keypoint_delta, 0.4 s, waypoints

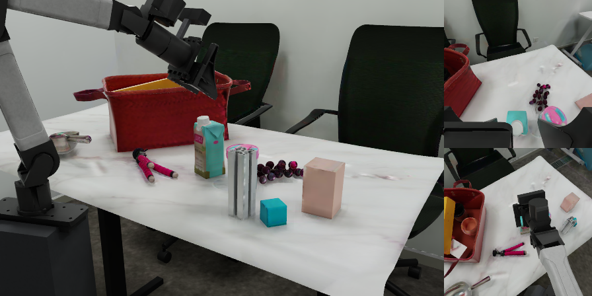R -46 232 1073, 69 55 47, 56 -1 -83, 74. Camera 432, 0 32 95, 100 1 0

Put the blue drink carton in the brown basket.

R500546500493511497493512497
